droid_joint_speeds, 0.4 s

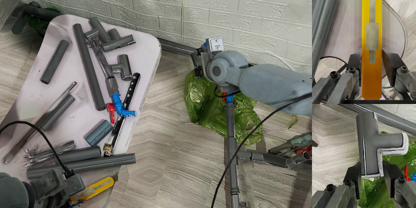R joints 4 56 -70 70 111 -24 32, 643 -184 189, 47 5 -88, 11 -99 0, 29. L joints 110 31 -27 -132 -66 17 -2, 248 218 286, 13 -31 -94, -92 -39 0, 27. Camera 105 31 1196, 39 -4 -92, -11 -99 0

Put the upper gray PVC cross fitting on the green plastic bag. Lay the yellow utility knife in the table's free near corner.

[-0.13, 0.01, -0.08, -0.33, -0.16, 0.09, -0.36, 1.00, 0.08, -0.02, -0.04, 0.02, 0.03, 0.00, -0.02, 1.00]
